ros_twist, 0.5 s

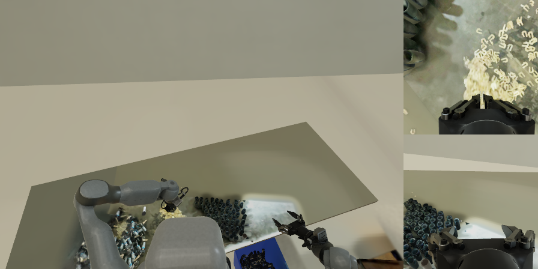R 290 -458 238, 75 31 -58, 37 -93 -1, 89. L 414 99 27, 0 0 -100, -73 68 0, 8. Camera -46 -69 1236, 67 -2 -75, -4 -100 -1

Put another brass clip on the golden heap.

right_twist: {linear: {x: 0.000, y: 0.000, z: 0.000}, angular: {x: 0.00, y: 0.00, z: 0.00}}
right_gripper: {position: 0.089}
left_twist: {linear: {x: -0.011, y: 0.001, z: -0.009}, angular: {x: 0.00, y: 0.00, z: 0.00}}
left_gripper: {position: 0.004}
